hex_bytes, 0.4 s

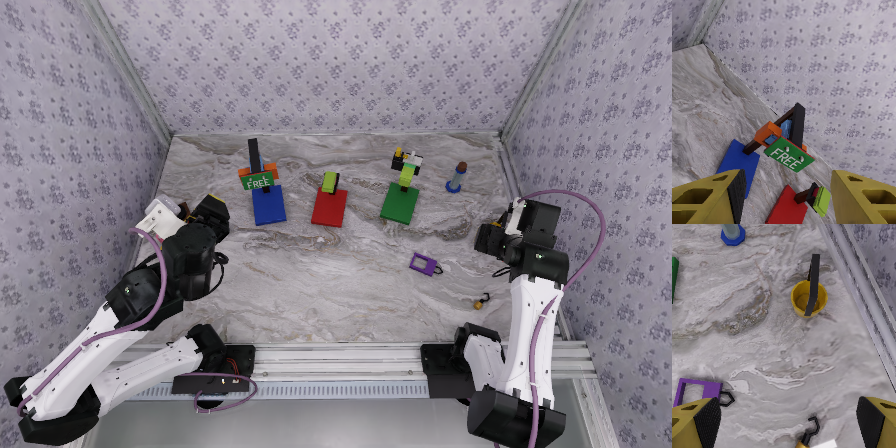R 374 748 389, 19 79 58, 95 0 -32, 71. L -263 606 392, -15 25 96, 70 -65 28, 44. Camera 957, -1 86 50, 100 1 0

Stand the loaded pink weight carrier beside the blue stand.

8008008008008008003C879F65F8D08DC7C88F4882
